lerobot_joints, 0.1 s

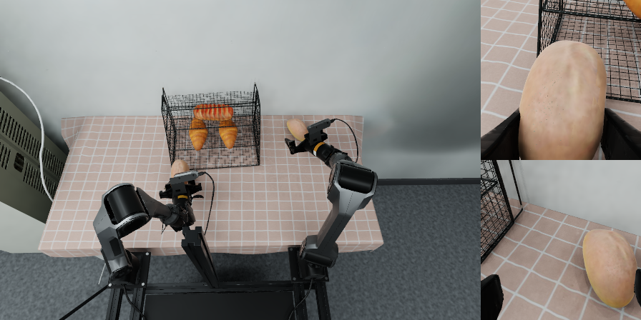R joints -19 106 -49 -69 -39 38, 447 -304 107, 79 36 -49, 43 -90 3, 99. L joints -60 106 -29 -81 -57 18, 293 144 61, 86 16 -49, 19 -98 1, 55. Camera -172 -42 1003, 50 -3 -87, -3 -100 2
{"right_j1.pos": -18.9, "right_j2.pos": 106.0, "right_j3.pos": -48.6, "right_j4.pos": -68.7, "right_j5.pos": -39.5, "right_j6.pos": 37.8, "right_grip.pos": 99, "left_j1.pos": -60.0, "left_j2.pos": 105.5, "left_j3.pos": -29.4, "left_j4.pos": -80.7, "left_j5.pos": -57.1, "left_j6.pos": 18.3, "left_grip.pos": 55}

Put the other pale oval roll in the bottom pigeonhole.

{"right_j1.pos": -24.1, "right_j2.pos": 110.3, "right_j3.pos": -54.6, "right_j4.pos": -79.5, "right_j5.pos": -43.8, "right_j6.pos": 44.2, "right_grip.pos": 100, "left_j1.pos": -62.0, "left_j2.pos": 107.5, "left_j3.pos": -32.6, "left_j4.pos": -81.9, "left_j5.pos": -56.1, "left_j6.pos": 20.7, "left_grip.pos": 14}
